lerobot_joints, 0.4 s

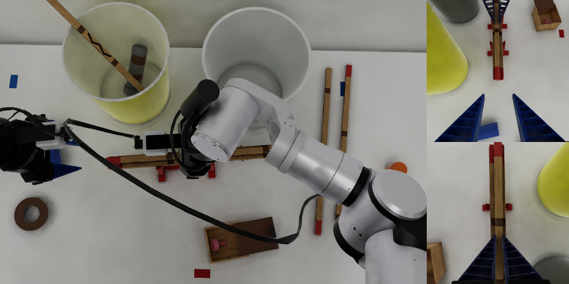R joints -67 -24 56 -78 -69 74 -125, 386 52 99, -2 38 -92, 100 8 1, 12. L joints -38 79 -42 -91 -61 -61 -11, 367 252 164, 6 -62 -78, -100 -8 -1, 46. Camera 183 -17 1034, 24 0 -97, 1 -100 0
{"right_j1.pos": -67.1, "right_j2.pos": -23.8, "right_j3.pos": 56.2, "right_j4.pos": -77.5, "right_j5.pos": -68.8, "right_j6.pos": 74.2, "right_j7.pos": -125.0, "right_grip.pos": 12, "left_j1.pos": -37.6, "left_j2.pos": 79.4, "left_j3.pos": -42.4, "left_j4.pos": -90.6, "left_j5.pos": -61.3, "left_j6.pos": -61.0, "left_j7.pos": -10.6, "left_grip.pos": 44}

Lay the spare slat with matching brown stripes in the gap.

{"right_j1.pos": -66.4, "right_j2.pos": -23.6, "right_j3.pos": 56.6, "right_j4.pos": -77.3, "right_j5.pos": -68.2, "right_j6.pos": 73.3, "right_j7.pos": -125.4, "right_grip.pos": 24, "left_j1.pos": -37.6, "left_j2.pos": 79.4, "left_j3.pos": -42.4, "left_j4.pos": -90.6, "left_j5.pos": -61.3, "left_j6.pos": -61.0, "left_j7.pos": -10.6, "left_grip.pos": 45}
